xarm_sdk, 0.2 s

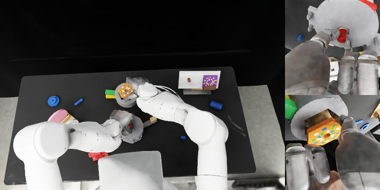R 610 -4 92, 7 34 -94, -97 26 2, 73, tips -66 -50 201, -65 -139 200, -30 -76 98, -10 -80 91, 9 -86 81. L 428 3 96, -2 -18 -98, 100 -6 -1, 14, tips -42 84 189, -43 108 191, -25 80 97, -5 82 92, 13 87 82. Camera 69 -34 1240, 41 -3 -91, -10 -99 -2
right.set_servo_cartesian([609.7, -3.7, 91.6, 178.8, 20.1, -105.6])
right.set_gripper_position(651)
right.move_thumb(-66.1, -49.6, 200.6)
right.move_index(-64.9, -138.7, 199.9)
right.move_middle(-30.0, -75.9, 98.0)
right.move_ring(-9.8, -79.9, 91.5)
right.move_little(9.1, -86.0, 81.1)
left.set_servo_cartesian([428.3, 3.4, 96.0, -179.2, 10.2, 86.9])
left.set_gripper_position(122)
left.move_thumb(-42.2, 84.4, 189.2)
left.move_index(-43.0, 108.2, 190.9)
left.move_middle(-24.8, 79.9, 96.5)
left.move_ring(-5.0, 82.0, 91.7)
left.move_little(13.4, 87.2, 81.7)

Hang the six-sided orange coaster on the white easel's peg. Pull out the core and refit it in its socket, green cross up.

right.set_servo_cartesian([608.7, -3.5, 106.3, 178.7, 20.0, -105.5])
right.set_gripper_position(489)
right.move_thumb(-66.2, -49.3, 200.6)
right.move_index(-64.7, -138.3, 199.9)
right.move_middle(-30.0, -75.8, 98.1)
left.set_servo_cartesian([427.4, 3.6, 109.1, -179.1, 10.2, 86.8])
left.set_gripper_position(0)
left.move_thumb(-42.3, 84.3, 189.3)
left.move_index(-42.9, 107.9, 190.7)
